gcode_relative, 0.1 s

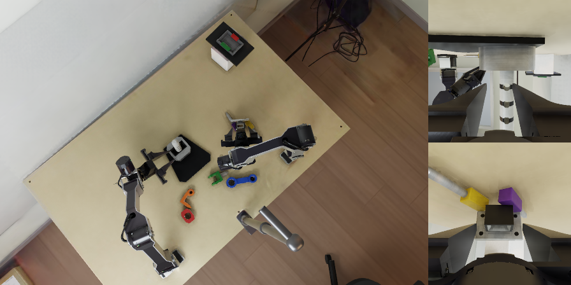R 218 -233 64, 58 -52 -62, 61 79 -9, 63. L 324 63 70, -10 -96 -28, 99 -10 1, 37. Camera 44 72 1495, 14 -13 -98, -66 -75 0

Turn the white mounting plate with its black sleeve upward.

T1 G91 G1 X1.8 Y-1.6 Z-1.9 A0.0 B0.0 C0.0 S62.4
T2 G91 G1 X0.0 Y0.0 Z0.0 A0.0 B0.0 C0.0 S38.1
